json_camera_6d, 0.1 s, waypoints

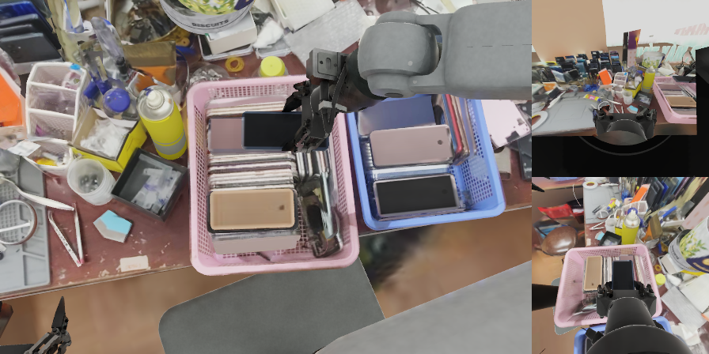R 33 -79 977, -42 24 87, 1 -96 27, 67. L -337 181 841, -6 -64 77, 100 -7 1, 89. Camera 1090, 0 -27 -96
{"right": {"position": [0.033, -0.079, 0.977], "rotation": [-0.908, -0.122, -0.402, 0.009, -0.962, 0.272], "gripper": 0.067}, "left": {"position": [-0.337, 0.181, 0.841], "rotation": [-0.045, -0.769, -0.638, 0.997, -0.071, 0.015], "gripper": 0.089}}

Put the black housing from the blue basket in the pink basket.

{"right": {"position": [0.000, -0.089, 0.988], "rotation": [-0.915, -0.099, -0.391, -0.008, -0.965, 0.263], "gripper": 0.055}, "left": {"position": [-0.337, 0.181, 0.841], "rotation": [-0.045, -0.769, -0.638, 0.997, -0.071, 0.015], "gripper": 0.089}}
